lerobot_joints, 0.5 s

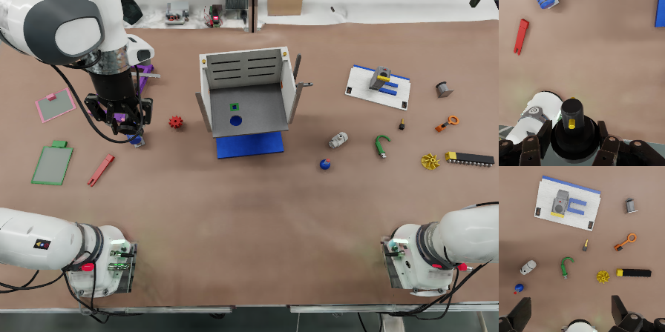R joints -3 1 -1 -86 0 79 0, 521 -559 486, -13 -1 -99, -5 -100 2, 86. L joints -12 -26 -22 -128 -8 84 -30, 252 322 371, -34 13 -93, 2 -99 -15, 52. Camera -51 23 935, 35 0 -94, 0 -100 -1
{"right_j1.pos": -3.3, "right_j2.pos": 0.6, "right_j3.pos": -0.7, "right_j4.pos": -86.0, "right_j5.pos": -0.4, "right_j6.pos": 79.5, "right_j7.pos": 0.3, "right_grip.pos": 100, "left_j1.pos": -11.5, "left_j2.pos": -26.4, "left_j3.pos": -21.5, "left_j4.pos": -128.3, "left_j5.pos": -7.8, "left_j6.pos": 84.1, "left_j7.pos": -30.1, "left_grip.pos": 60}

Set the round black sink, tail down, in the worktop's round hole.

{"right_j1.pos": -2.9, "right_j2.pos": 0.4, "right_j3.pos": -0.3, "right_j4.pos": -85.7, "right_j5.pos": 0.3, "right_j6.pos": 78.7, "right_j7.pos": 1.6, "right_grip.pos": 100, "left_j1.pos": -7.8, "left_j2.pos": -17.2, "left_j3.pos": -20.2, "left_j4.pos": -117.6, "left_j5.pos": -23.0, "left_j6.pos": 80.1, "left_j7.pos": -50.1, "left_grip.pos": 13}
